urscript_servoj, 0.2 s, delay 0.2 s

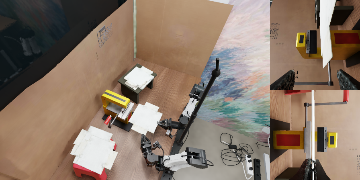R joints 84 84 14 67 65 -88, 192 10 196, 94 33 1, -1 0 100, 2. L joints 20 55 5 49 69 90, 250 172 214, 65 -76 0, 0 0 -100, 55. Camera 106 617 1367, 26 -55 -79, -90 -43 0
servoj([1.4705, 1.4632, 0.2416, 1.1620, 1.1351, -1.5411]) # right
rq_move(249) # right
servoj([0.3526, 0.9534, 0.0959, 0.8561, 1.2090, 1.5758]) # left
rq_move(101) # left

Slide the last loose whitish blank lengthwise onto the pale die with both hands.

servoj([1.4705, 1.4645, 0.2408, 1.1631, 1.1354, -1.5411]) # right
rq_move(255) # right
servoj([0.2518, 1.1467, 0.0888, 1.0771, 1.0837, 1.5631]) # left
rq_move(103) # left
